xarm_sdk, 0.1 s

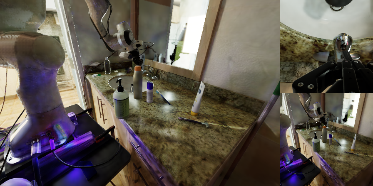R 667 122 108, 43 -11 -89, 21 98 -2, 0. Camera -18 -507 327, 66 61 -44, 68 -73 2
arm.set_servo_cartesian([666.7, 122.3, 107.6, -179.0, 26.6, 168.3])
arm.set_gripper_position(4)

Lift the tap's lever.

arm.set_servo_cartesian([687.9, 121.5, 100.2, -179.6, 27.9, 167.8])
